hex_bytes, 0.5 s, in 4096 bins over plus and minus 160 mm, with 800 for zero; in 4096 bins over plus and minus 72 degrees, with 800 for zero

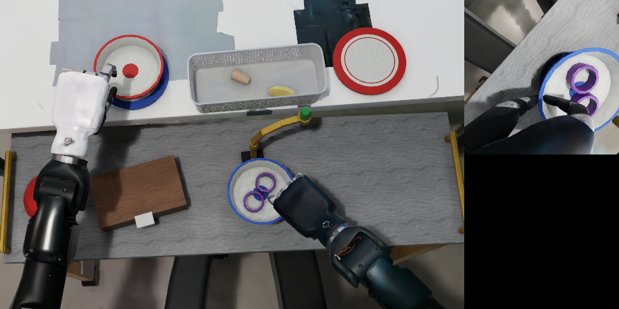R 96 1057 199, -14 98 12, -72 -19 67, 3, tips -3 101 165, -3 133 174, -13 98 123, -34 102 116, -48 104 110. L -207 914 386, 18 81 55, 24 -58 78, 35, tips 2 118 133, 1 179 138, 10 127 91, 27 127 89, 49 130 87. Camera 1004, 0 96 28, 100 0 0

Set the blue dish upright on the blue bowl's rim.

8057ED858800800800FFF800800800800800800800800800800800800800800800800800800800800800943800800800800800800800800800800800800800800800
